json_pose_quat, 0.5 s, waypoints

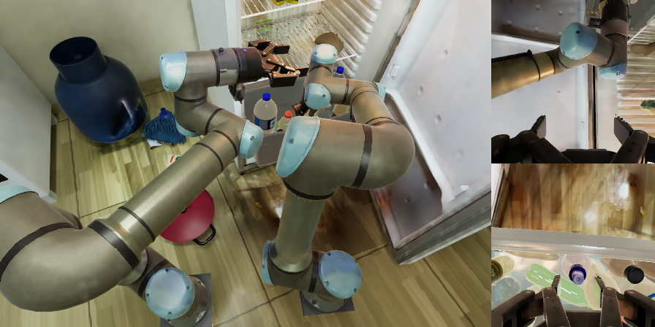R 604 -272 326, 7 2 -100, -30 95 0, 46. L 435 -151 741, 29 -93 -21, 95 30 -1, 87. Camera -127 22 1187, 53 -3 -85, -10 -99 -2
{"right": {"position": [0.604, -0.272, 0.326], "rotation": [0.036, -0.150, 0.988, 0.006], "gripper": 0.046}, "left": {"position": [0.435, -0.151, 0.741], "rotation": [0.507, 0.457, 0.628, -0.374], "gripper": 0.087}}

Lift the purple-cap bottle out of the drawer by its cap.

{"right": {"position": [0.600, -0.272, 0.295], "rotation": [0.035, -0.150, 0.988, 0.007], "gripper": 0.043}, "left": {"rotation": [0.507, 0.457, 0.628, -0.375]}}
